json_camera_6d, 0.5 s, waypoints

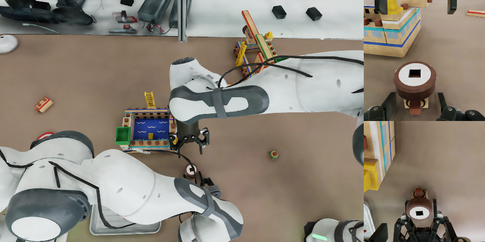R 31 122 826, 9 84 54, 98 -16 8, 77. L 41 218 886, -18 -54 82, 98 -18 10, 58. Camera 904, 1 -45 -89
{"right": {"position": [0.031, 0.122, 0.826], "rotation": [-0.153, -0.527, 0.836, 0.984, -0.156, 0.081], "gripper": 0.077}, "left": {"position": [0.041, 0.218, 0.886], "rotation": [-0.096, -0.822, -0.562, 0.978, -0.182, 0.098], "gripper": 0.058}}

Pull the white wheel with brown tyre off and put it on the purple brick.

{"right": {"position": [0.031, 0.122, 0.826], "rotation": [-0.152, -0.528, 0.836, 0.984, -0.156, 0.081], "gripper": 0.078}, "left": {"position": [0.041, 0.219, 0.886], "rotation": [-0.105, -0.824, -0.557, 0.977, -0.190, 0.098], "gripper": 0.058}}
